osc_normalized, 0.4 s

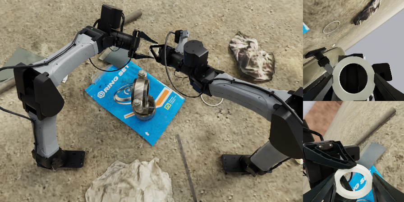R 430 -9 206, 64 73 -25, 34 -56 -75, 53. L 429 9 204, -11 -94 -31, 77 -27 57, 55. Camera 54 -4 717, 30 2 -95, 2 -100 -2

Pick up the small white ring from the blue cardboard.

[-0.005, 0.004, 0.001, -0.001, 0.002, 0.012, 0.76, -0.002, -0.002, 0.001, -0.006, -0.003, 0.000, 0.71]
